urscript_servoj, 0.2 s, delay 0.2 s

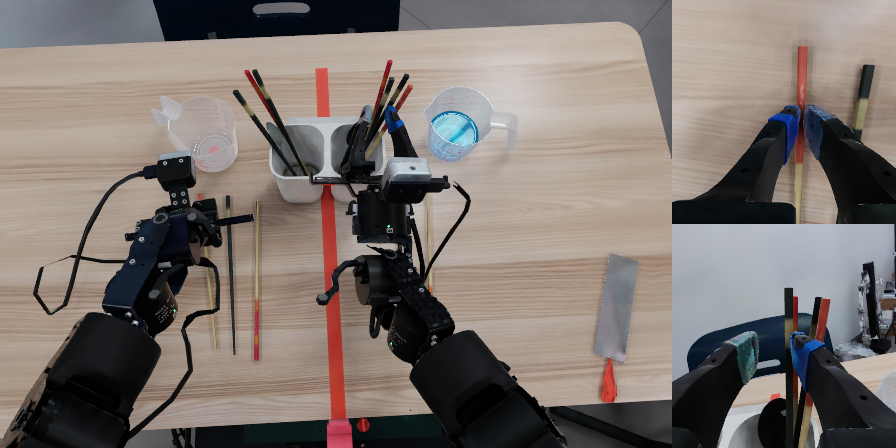R joints 23 -1 -32 39 36 -14 50, 439 -62 196, 98 -2 21, 3 -97 -23, 20. L joints -32 -19 43 45 -48 19 37, 374 188 12, 42 5 -91, 12 -99 0, 4. Camera 140 7 754, 28 -2 -96, -5 -100 1
servoj([0.4047, -0.0160, -0.5641, 0.6848, 0.6302, -0.2448, 0.8680]) # right
rq_move(199) # right
servoj([-0.5582, -0.3232, 0.7500, 0.7891, -0.8396, 0.3322, 0.6410]) # left
rq_move(243) # left

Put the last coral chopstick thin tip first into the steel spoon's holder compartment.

servoj([0.3661, -0.0003, -0.5764, 0.7331, 0.6346, -0.2675, 0.8663]) # right
rq_move(192) # right
servoj([-0.4146, -0.4628, 0.7213, 1.1897, -0.8419, 0.4766, 0.6666]) # left
rq_move(255) # left
